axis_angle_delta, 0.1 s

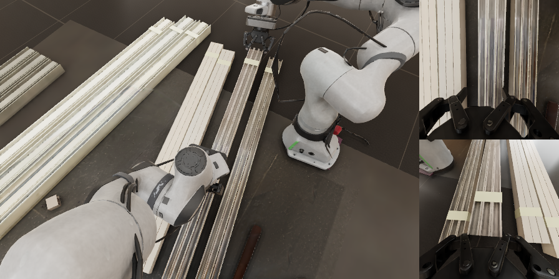R 367 -704 64, -17 47 -87, 95 31 -2, 64. L 202 -51 63, 4 -13 -99, -96 -27 0, 88. Camera 39 135 886, 27 -38 -88, -82 -57 0

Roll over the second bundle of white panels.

right position: 1.1 -0.7 0.9; rotation: -0.66 -0.52 -0.54 3.7; gripper: 2.4
left position: -0.2 -0.1 -0.1; rotation: 0.01 0.92 0.39 0.2; gripper: 8.8
